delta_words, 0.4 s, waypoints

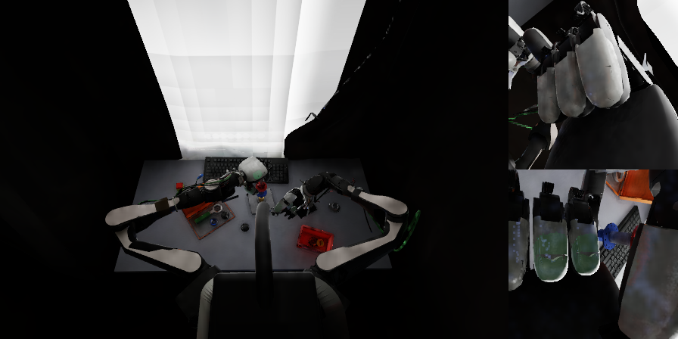R 90 985 446, -97 -11 -20, 14 -98 -12, 42, tips 37 103 77, 40 38 86, 18 74 8, 34 71 -5, 48 69 -18. L 27 910 529, 54 82 -18, 65 -28 71, 41, tips 28 -102 90, 32 -39 97, 16 -73 20, 28 -76 2, 48 -71 -4. Camera 1170, 0 83 55, 100 0 0

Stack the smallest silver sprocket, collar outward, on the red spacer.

R left 33 up 15 near 17 tipnear 18 cw 2 tipleft 4 close 10t500500500i500500500 L left 9 up 4 near 30 tipaway 10 cw 14 tipleft 3 open 6t500501500i500499500
